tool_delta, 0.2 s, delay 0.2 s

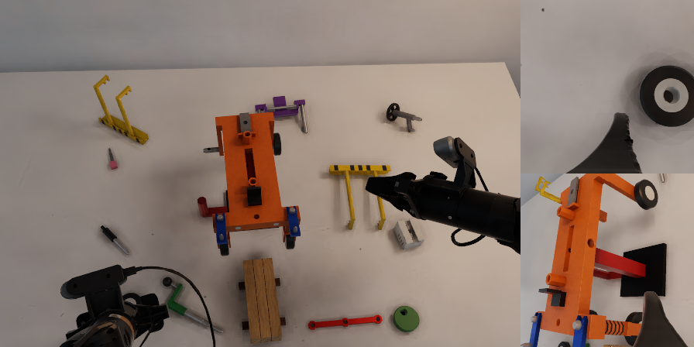R 185 625 372, -70 49 52, 64 75 15, 31. L -216 757 217, -15 87 47, 95 1 30, 67. Camera 813, 0 84 54, 100 0 0

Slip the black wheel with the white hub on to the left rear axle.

R500500500500500500501 L502501526500500501501
